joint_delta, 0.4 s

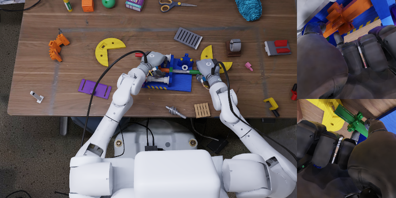R joints -67 -48 -22 -127 -59 -26 31, 490 -196 51, 16 -3 -99, -97 17 -16, 17, tips -54 -155 227, -53 -179 227, -25 -142 130, -7 -150 124, 12 -154 121. L joints 52 16 29 -108 66 5 -35, 508 -36 52, -1 -27 -96, 99 -11 2, 23, tips -52 149 226, -52 180 226, -20 146 129, -1 148 123, 18 153 118. Camera -14 54 1279, 29 -1 -96, -2 -100 0

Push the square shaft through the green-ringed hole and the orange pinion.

R425518476528414475308483t500500500 L501500501501502502499503
